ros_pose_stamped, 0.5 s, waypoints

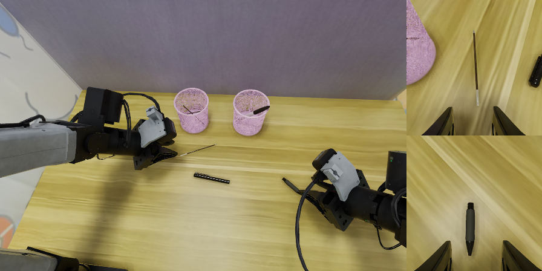R 226 -195 55, 46 51 -73, 75 -66 2, 40. L 303 133 50, 29 -67 -69, -93 -38 -2, 32. Camera 59 -5 550, 49 10 -86, 10 -99 -6
right_pose: {position: {x: 0.2257, y: -0.1951, z: 0.0552}, orientation: {x: -0.845, y: -0.388, z: -0.340, w: 0.143}}
right_gripper: {position: 0.0404}
left_pose: {position: {x: 0.3034, y: 0.1333, z: 0.0503}, orientation: {x: 0.759, y: -0.517, z: 0.334, w: 0.212}}
left_gripper: {position: 0.0324}

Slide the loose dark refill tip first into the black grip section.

right_pose: {position: {x: 0.2261, y: -0.1790, z: 0.0152}, orientation: {x: -0.861, y: -0.374, z: -0.309, w: 0.149}}
right_gripper: {position: 0.0397}
left_pose: {position: {x: 0.3013, y: 0.1131, z: 0.0103}, orientation: {x: 0.779, y: -0.499, z: 0.309, w: 0.220}}
left_gripper: {position: 0.0274}
